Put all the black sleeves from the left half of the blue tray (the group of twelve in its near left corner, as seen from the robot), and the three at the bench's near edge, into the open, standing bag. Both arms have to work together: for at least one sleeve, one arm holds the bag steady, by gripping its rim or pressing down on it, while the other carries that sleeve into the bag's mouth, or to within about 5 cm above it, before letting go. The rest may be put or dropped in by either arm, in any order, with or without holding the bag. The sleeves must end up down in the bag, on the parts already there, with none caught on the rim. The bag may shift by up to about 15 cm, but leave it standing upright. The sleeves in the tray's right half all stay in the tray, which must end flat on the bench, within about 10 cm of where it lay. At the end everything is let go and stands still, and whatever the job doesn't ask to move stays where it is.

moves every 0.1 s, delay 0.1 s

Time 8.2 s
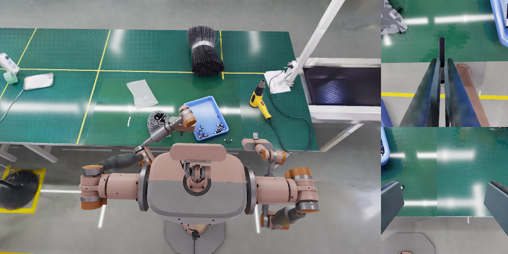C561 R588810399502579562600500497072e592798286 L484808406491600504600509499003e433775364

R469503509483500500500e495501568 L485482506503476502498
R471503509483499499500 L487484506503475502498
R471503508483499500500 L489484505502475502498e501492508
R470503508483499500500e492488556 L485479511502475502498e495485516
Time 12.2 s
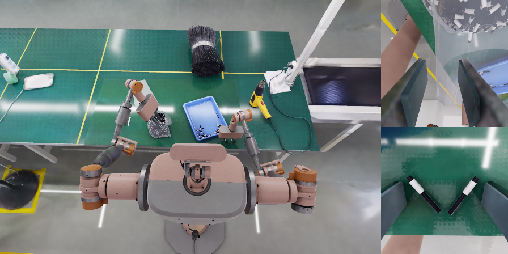C561 R560839408500600500600500499068e595791339 L450799422539588473539511592027e402771372

L502498499
hold
hold
hold
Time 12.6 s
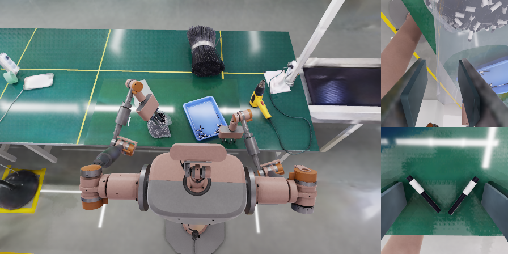C561 R560839408500600500600500499068e595791339 L451798421540588473538511592027e401770372

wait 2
R500500500500500500495 L500500500500500500495
R500501500500500500495 L500500500500500500495
R500500500500500500492 L500500500500500500492
R500500500500500500495 L500500500500500500492
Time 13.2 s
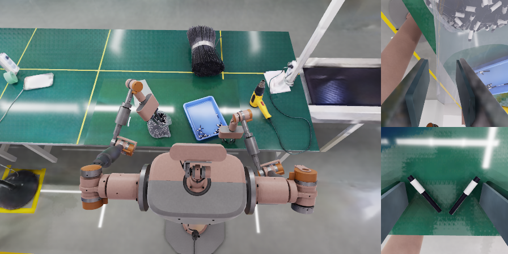C561 R560839408500600500600500499062e595791339 L451798421540588473538511592021e401770372

R500500500500500500492 L500500500500500500492
R500500500500500500495 L500500500500500500492
R500500500500500500492 L500500500500500500494
R500500500500500500495 L500500500500500500495
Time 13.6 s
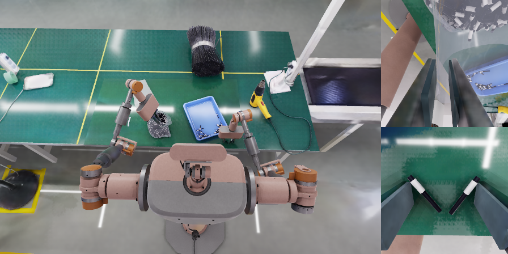C561 R560839408500600500600500499054e595791339 L451798421540588473538511592010e401770372

R500500500500500500492 L499500500500500500495
R500500500500500500495 L500500500500500500495
R500500500500500500492 L500500500500500500495
R500500500500500500492 L500500500500500500506
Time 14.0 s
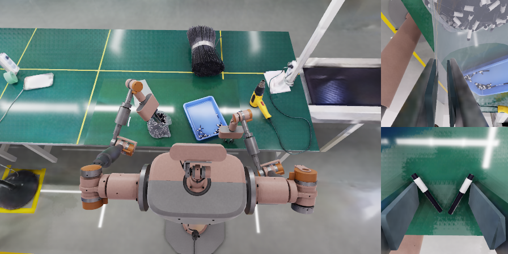C561 R560839408500600500600500499045e595791339 L451798422540588473538511592007e401770372

R500500500500500500492
R501500500500500500492
R500500500500500500492
R500500500500500500492
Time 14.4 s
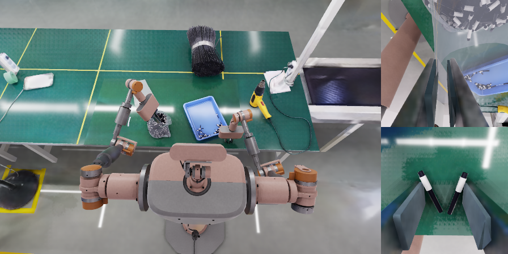C561 R560839408500600500600500499033e595791339 L451798422540588473538511592007e401770372

R500501500500500500492
R500500500500500500495
hold
hold
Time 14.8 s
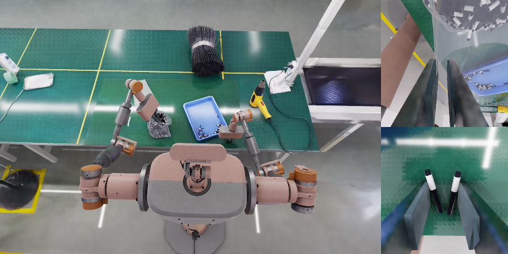C561 R560839408500600500600500499024e595791339 L451798422540588473538511592007e401770372

hold
R500500500500500500495
R500500500500500500495
R500500500500500500492
R500500500500500500495
R500500500500500500493
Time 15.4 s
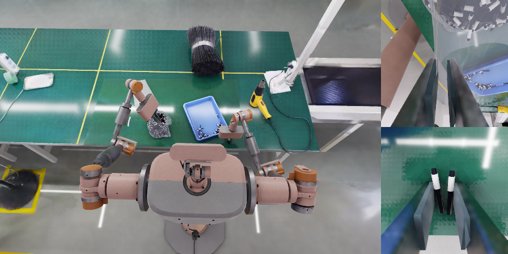C561 R560839408500600500600500499016e595791339 L451798422540588473538511592007e401770372

R500500500500500500495
R500500500500500500495
R500500500500500500495
R500500500500500500495
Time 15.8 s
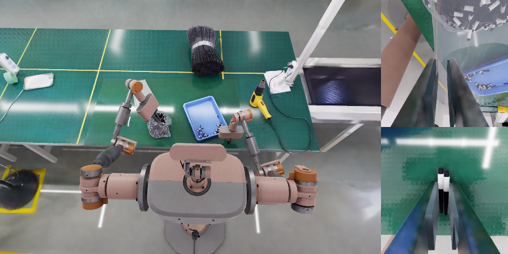C561 R560839408500600500600500499008e595791339 L451798422540588473538511592007e401770372

R500500500500500500495
R500500500500500500495
R500500500500500500506
hold
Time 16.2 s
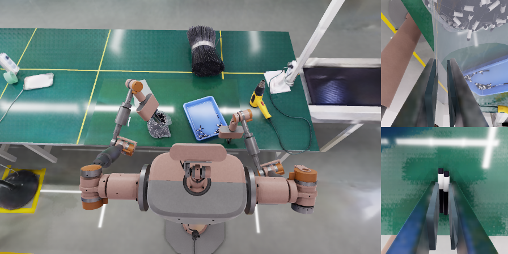C561 R560839408500600500600500499007e595791339 L451798422540588473538511592007e401770372

R500495500
R500490500
R500490500
R500490501
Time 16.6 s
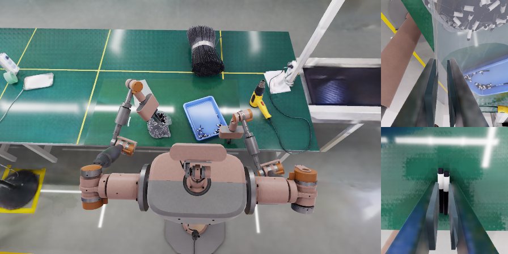C561 R560837407501600499600499499007e595791339 L451798422540588473538511592007e401770372

R500490501
R500491501e506497507
R500491501e507497508
R501492501 Le494498500
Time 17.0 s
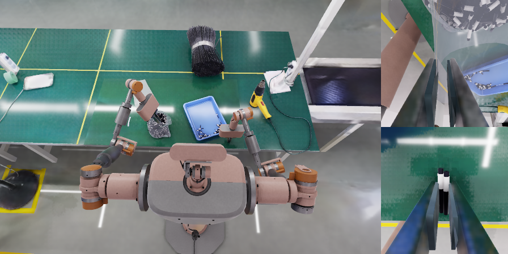C561 R560833407500600499600500499007e596790341 L451798422540588473538511592007e401770372

R500493501 Le493498501
R500494500
R500494500
R500494501
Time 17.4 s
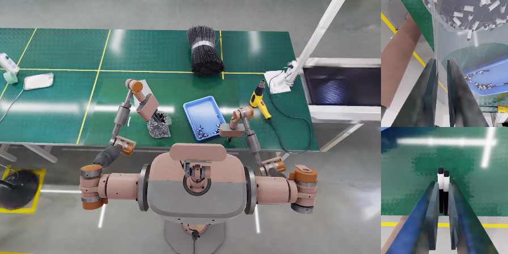C561 R561831407501600499600499499007e597789342 L451798422540588473539511592007e400770372

R500495501
R500496501e506498505
R500496500e507497506
R501496501
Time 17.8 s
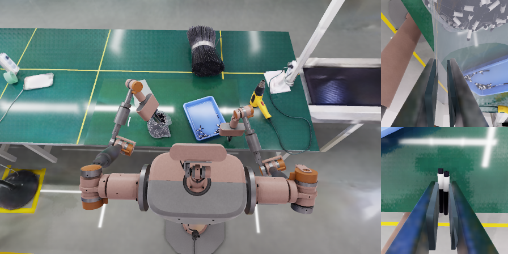C561 R560829407500600499600500499007e598789344 L451798422540588473539511592007e400770372

R500496501
R500497500
R500497500
R500497501
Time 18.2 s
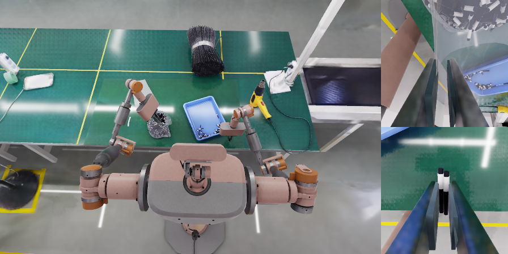C561 R561828407501600499600499499007e599788345 L451798422540588473538511592007e399770372

R500497501
R500497500
R499497500
R500497500e505498505
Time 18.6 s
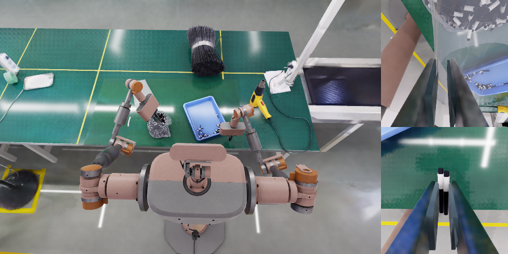C561 R561827407501600499600499499007e599788345 L451798422540588473538511592007e399770372

R500497501e506498505
R501497501
R500497500 Le495499500
R500498500 Le495499500
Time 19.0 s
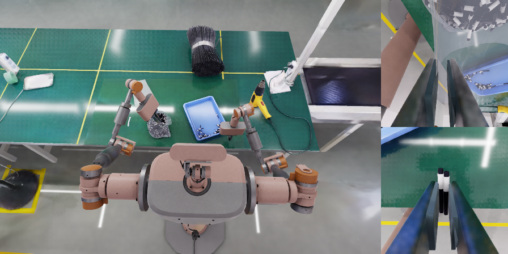C561 R560826407500600499600500499007e600788346 L451798422540588473538511592007e399770372

hold
hold
hold
R489494502502497501500
R479489504504494503500
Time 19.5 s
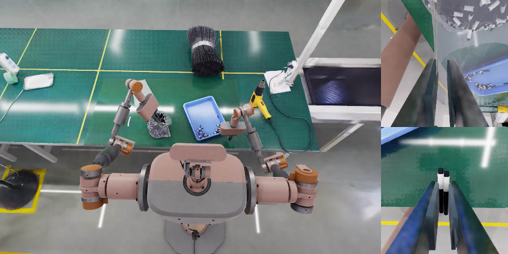C561 R560825407500600500600500499007e599787346 L451798422540588473538511592007e398770372

R466484506507491505500
R456480508509488506500
R451477508510487506500
R451477507510487506500
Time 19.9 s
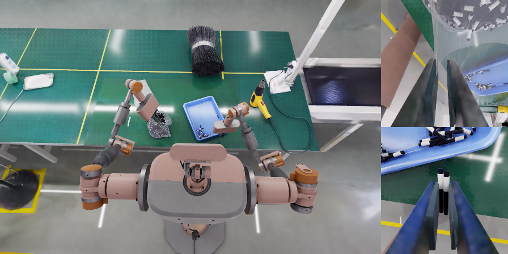C561 R545819411493599510599505514007e595786348 L451798422540588473539511592007e398770372

R451477507510487506500e489492511
R451477508510487506500e491490513
R452476508510486506500
R451476507510487507500
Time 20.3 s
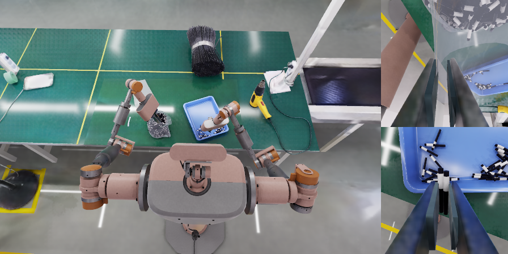C561 R525809415481596522594510534007e589783352 L451798422540588473538511592007e398770372

R451477507509487507500
R452477507509487506500e491487515
R452477508510487506500e494485518
R452477508510487506500
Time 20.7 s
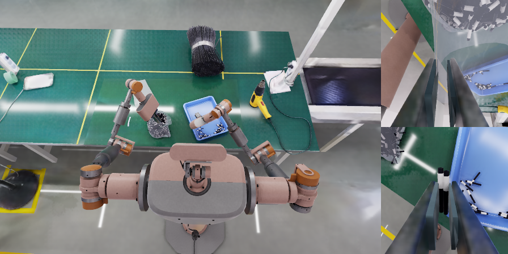C561 R507800418469590530585513551007e584779356 L451798422540588473538511592007e398770372

R452477507510487506500
R451477507510487506500
R451478508509487506500e490483515
R451480508509487507500e492482516
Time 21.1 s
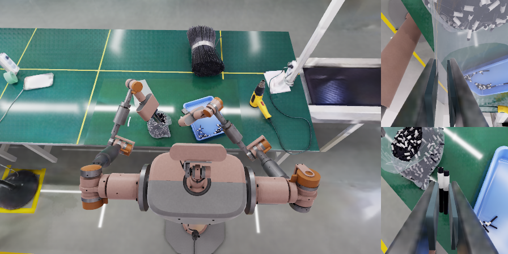C561 R483789423453581536570510570007e579774361 L451798422540588473538511592007e398770372

R453492510512485507500
R454504512512484508500
R465514510509487507500
R476518509507490505500
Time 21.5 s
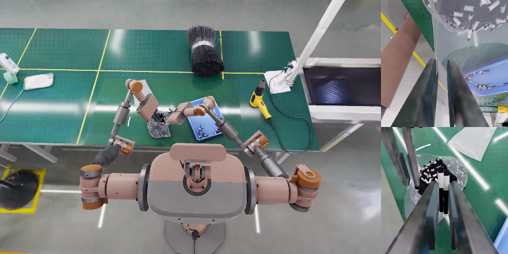C561 R464787428437568536552502586007e576770364 L451798422540588473538511592007e398770372

R488512505504495502514e503499502
R497504501500500501512e504498504
hold
hold
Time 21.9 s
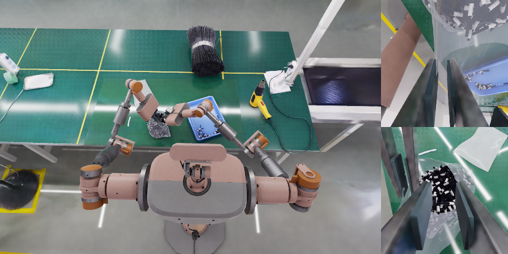C561 R459791429432565535546500589020e576770363 L451798422540588473538511592007e398770372

hold
hold
hold
hold
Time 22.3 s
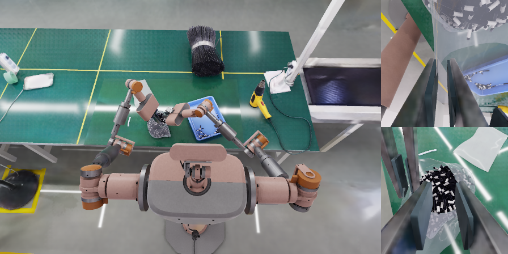C561 R459791429432565535546500589020e577770364 L451798422540588473538511592007e398770372

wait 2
R510492496501494496500
R519485492502489492500
R529486494502485488537
R536491495503482484537
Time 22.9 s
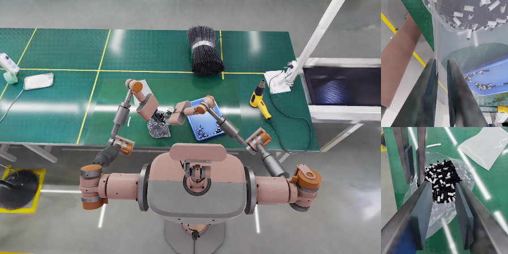C561 R464788427434570528534495594030e580766368 L451798422540588473538511592007e398770372

R538501500503481484516
R538510503503480484500
R539518505502481483500
R539521506502481483500e499489507
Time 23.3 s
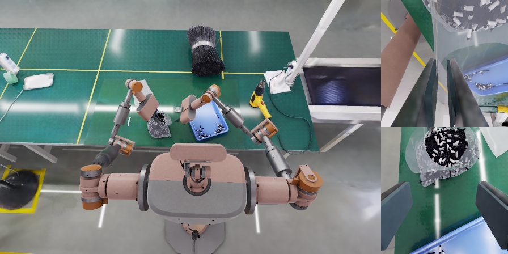C561 R478788425445582514506487599056e585758376 L451798422540588473538511592007e398770372

R539522506502481483500e496492504
R538522505502482484500
R538521505502481484500
R539522505502481483500
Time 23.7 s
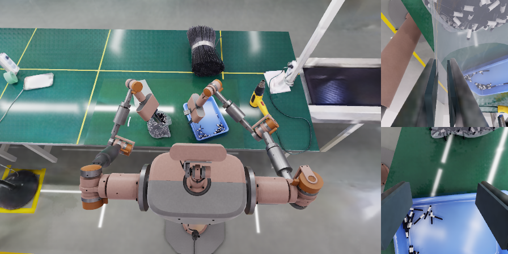C561 R496799427467594503469487594056e585753379 L451798422540588473538511592007e398770372

R539522506503481483500e494496500
R539522506503481483500e492502497
R529529503502485486500
R522537502502487489500
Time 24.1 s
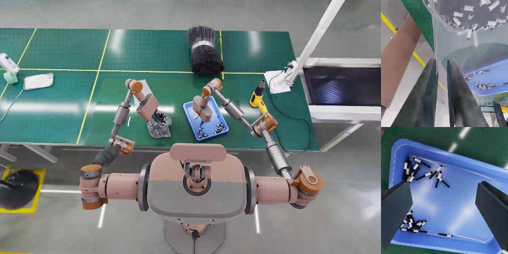C561 R511807429489599500443494582056e583750380 L451798422540588473538511592007e398770372

R513538501501492493500
R504534500500497496500e487517486
R500519499e489513488
R498506496
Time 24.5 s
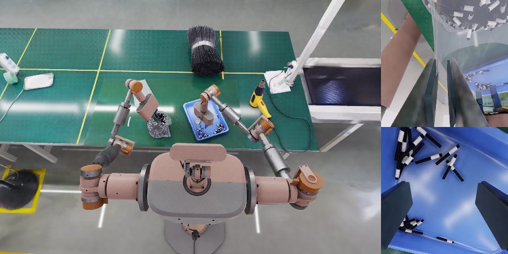C561 R518822430501600501432500574056e580754377 L451798422540588473538511592007e398770372

hold
hold
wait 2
R498504502500498501495
R497509503501496502495
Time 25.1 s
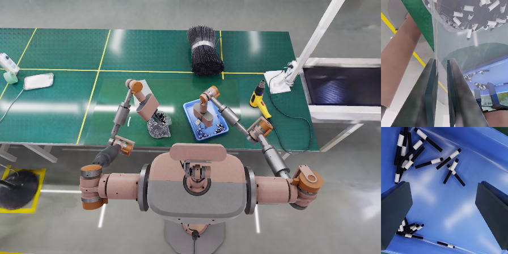C561 R517823429501600501432500573055e579756376 L451798422540588473538511592007e398770372

R498513503501495501492
R498516503501494501493
R497517502501495501500e495509492
R497517502500495501500e494509491
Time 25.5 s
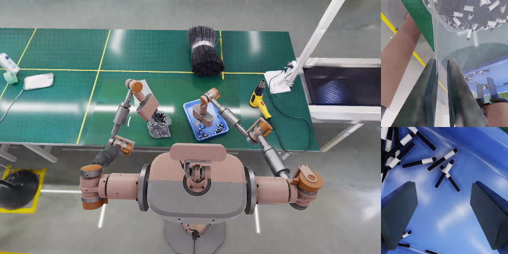C561 R516829431499600502426497567047e579757375 L451798422540588473538511592007e398770372

R497516500
R499515500
R500513500
R500511499
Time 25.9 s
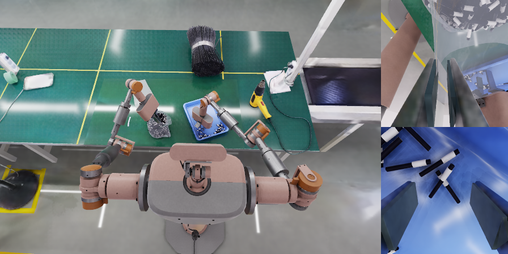C561 R515834432497600502424497565047e576759373 L451798422540588473538511592007e398770372

R500508499
R500505500
R500503500501500500495
R500501500501500500495
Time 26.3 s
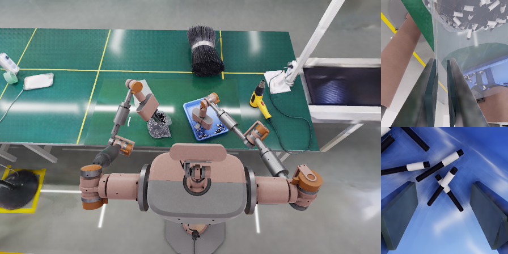C561 R515838431498600502424497565045e576760372 L451798422540588473538511592007e398770372

R500501500500500500492
R500501501500500501495
R499500501500500501492
R499500501500500500495
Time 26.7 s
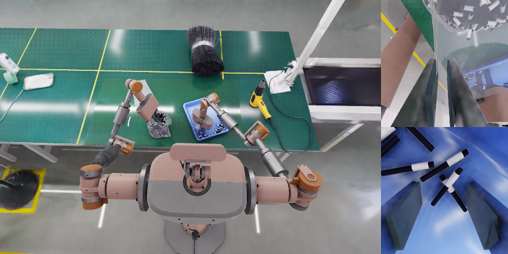C561 R516838431498600502424497565039e576760372 L451798422540588473538511592007e398770372

R499501502501500500492
R498501502501500501495
R498500501501499501492
R499500501501499500495
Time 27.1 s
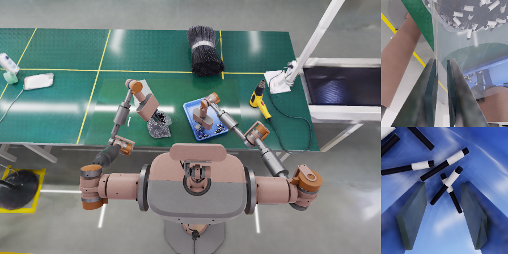C561 R516838431498600502424497565029e576760372 L451798422540588473538511592007e398770372

R499501502
hold
hold
R499500501500500501495
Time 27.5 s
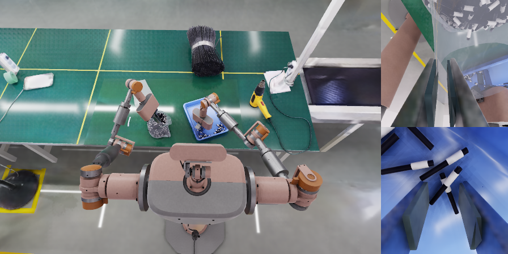C561 R516838431498600502424497565026e576760372 L451798422540588473538511592007e398770372

R499500501500500501495
R499501501501500500492
R499501501501500500492
R498500501501500501492
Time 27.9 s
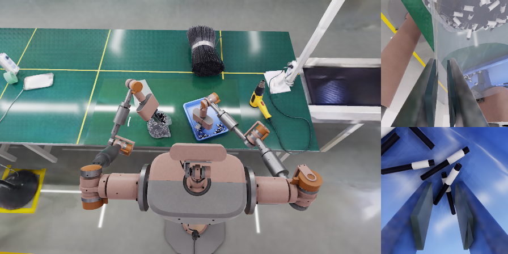C561 R516838431498600502424498565019e576760372 L451798422540588473538511592007e398770372

R498500501500500501492
R499501501500500500494
R499501502501500500495
R498500502501499501495
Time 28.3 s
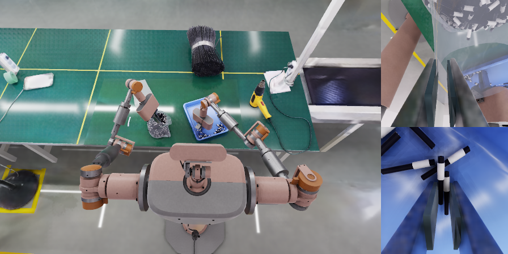C561 R516838431498600502425498566010e576760372 L451798422540588473538511592007e398770372

R499500501500500501495
R499501501500500500495
R499501501501500500495
R499500501501500500506
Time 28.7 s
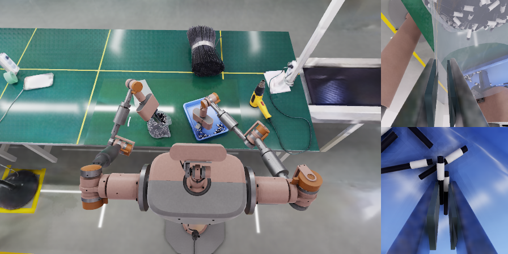C561 R516838431498600502424497565007e576760372 L451798422540588473538511592007e398770372

R499494500
R499488500
R500476500
R500467501
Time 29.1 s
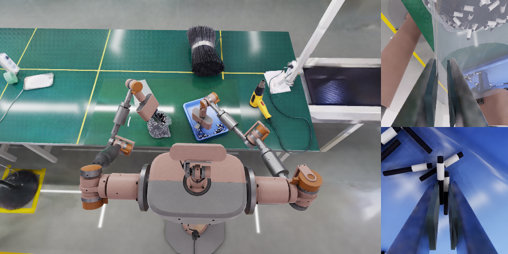C561 R515836431498600503424497565007e576760372 L451798422540588473538511592007e398770372

R500473502e499496502
R500482501e497499499
R499492499
R499498500
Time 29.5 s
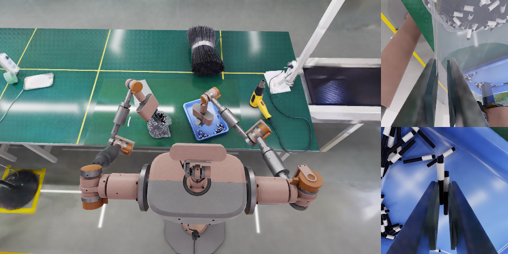C561 R516825432498600503424497565007e577758373 L451798422540588473538511592007e398770372

hold
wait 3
R492492498498505504500
R483484497497509508500
R473475496495514512500
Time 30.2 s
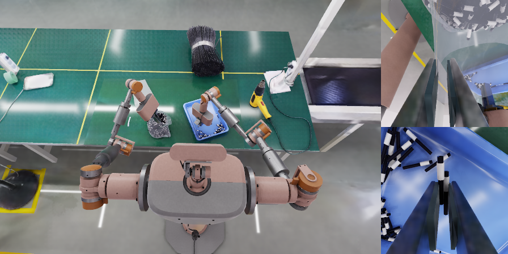C561 R513823431494600501428495569007e577758373 L451798422540588473538511592007e398770372

R467469495494518515500
R464466495494519516500
R464466495495519516500
R464466494495518517500
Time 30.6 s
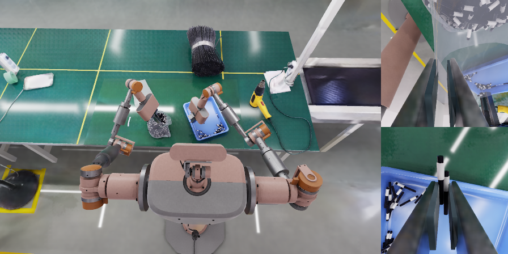C561 R500810430473596499452487587007e575758373 L451798422540588473538511592007e398770372

R464466494494518517500
R464466494494519516500
R464466494494519516500
R464469495495519517500
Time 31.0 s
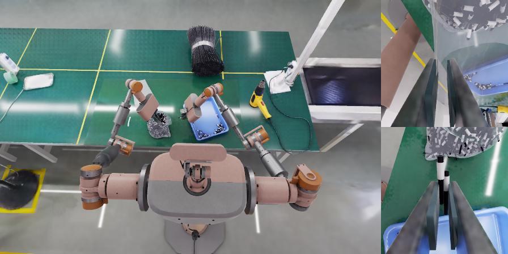C561 R484796428450587503483487598007e573762369 L451798422540588473538511592007e398770372

R464472496495519517500
R463485498494518516500e497514486
R462497501494518516500e500515486
R469510502496515512500
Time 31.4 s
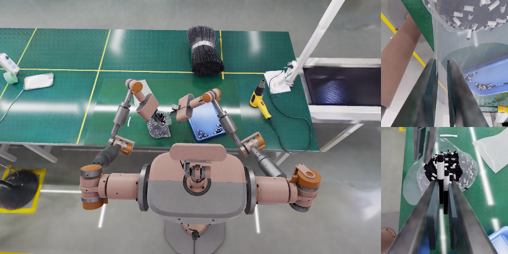C561 R468786428432572514515495599007e569767362 L451798422540588473538511592007e398770372

R475517502497512509500
R486511501498506505514e503506495
R497505499500501501512e504501502
hold
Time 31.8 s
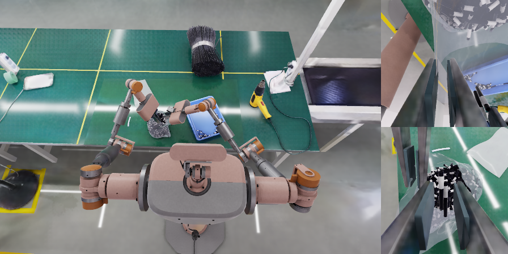C561 R460791428427565522529501596018e569772358 L451798422540588473538511592007e398770372

hold
hold
hold
hold
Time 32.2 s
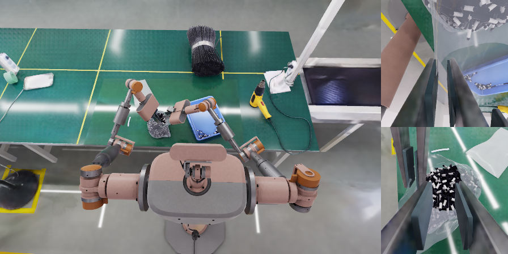C561 R460791429427565522529500596019e570772358 L451798422540588473538511592007e398770372

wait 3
R511492498497504497500
R522484495494508493500
R533487495492512489534e514490517
R541494495490516487534e515488520
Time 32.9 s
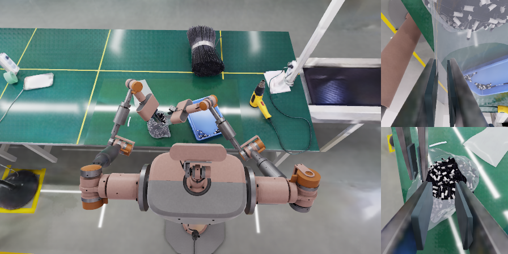C561 R466787427433571523538506592029e571771360 L451798422540588473538511592007e398770372

R544508497490516485513
R543518497489517485500
R543524497488517485500
R543527497488517485500e506493509
